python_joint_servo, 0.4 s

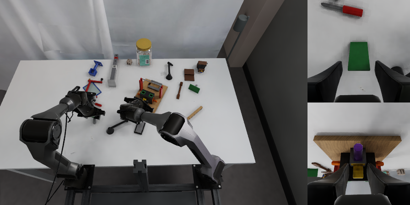R joints 41 131 -94 -50 62 -72, 375 7 60, 63 -30 -71, 43 90 0, 31. L joints 3 96 -50 -1 45 4, 289 272 58, 8 -1 -100, -14 -99 0, 59. Camera -142 -38 951, 50 -1 -87, -1 -100 1
right.servo_j([0.718, 2.293, -1.633, -0.876, 1.079, -1.251])
right.gripper.move(0.031)
left.servo_j([0.047, 1.683, -0.879, -0.015, 0.785, 0.076])
left.gripper.move(0.059)

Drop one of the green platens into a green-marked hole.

right.servo_j([0.758, 2.240, -1.648, -0.852, 1.135, -1.271])
right.gripper.move(0.032)
left.servo_j([0.046, 1.687, -0.876, -0.019, 0.770, 0.081])
left.gripper.move(0.060)
